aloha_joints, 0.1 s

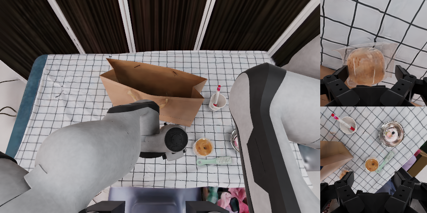R joints -34 -37 24 -143 15 108 -16, 367 -287 349, 0 1 -100, -75 -66 0, 75. L joints -35 19 -1 -141 53 164 31, 388 -47 39, 27 8 -96, -30 95 -1, 85. Camera 203 -24 842, 38 0 -93, 0 -100 0
[-0.611, 0.330, -0.013, -2.463, 0.923, 2.862, 0.540, 1.00, -0.586, -0.648, 0.412, -2.503, 0.261, 1.883, -0.271, 0.88]

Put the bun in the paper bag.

[-0.642, 0.403, 0.014, -2.401, 0.967, 2.861, 0.480, 1.00, -0.586, -0.648, 0.412, -2.503, 0.261, 1.883, -0.271, 0.88]
